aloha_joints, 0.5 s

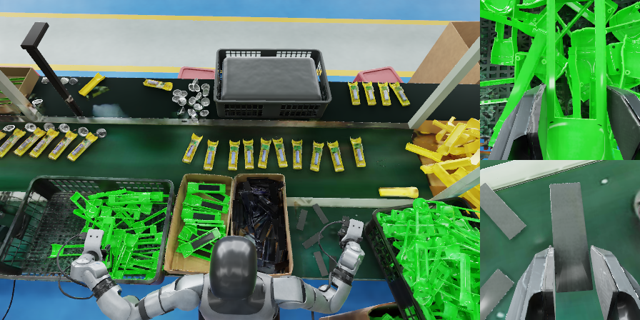R joints -3 -45 -38 4 29 62 22, 251 -421 72, 67 -18 -72, -28 -96 -2, 27. L joints 37 74 59 23 -25 33 -57, 150 498 141, 59 14 -79, -2 -98 -18, 41. Camera -97 0 1197, 51 1 -86, 3 -100 1
[0.651, 1.287, 1.023, 0.398, -0.441, 0.573, -1.002, 0.52, -0.054, -0.786, -0.655, 0.063, 0.499, 1.077, 0.384, 0.34]

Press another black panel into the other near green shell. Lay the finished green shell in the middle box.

[0.652, 1.287, 1.025, 0.396, -0.442, 0.575, -1.000, 0.00, -0.053, -0.799, -0.656, 0.070, 0.503, 1.061, 0.392, 0.00]
